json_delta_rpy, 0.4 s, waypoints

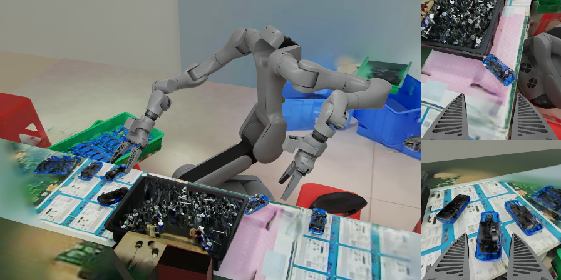R 710 47 49, 67 39 -63, 48 -88 -2, 90. L 167 493 121, 46 -4 -89, -39 -90 -16, 105. Camera 837 1549 1178, -28 -78 -56, -94 34 0

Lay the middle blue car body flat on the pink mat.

{"right": {"position": {"x": 24.9, "y": 15.2, "z": -16.8}, "rotation": {"roll": 0.0, "pitch": -0.1, "yaw": -0.4}}, "left": {"position": {"x": 33.0, "y": -50.8, "z": -23.5}, "rotation": {"roll": -6.6, "pitch": -3.6, "yaw": 24.2}, "grip": 0.81}}
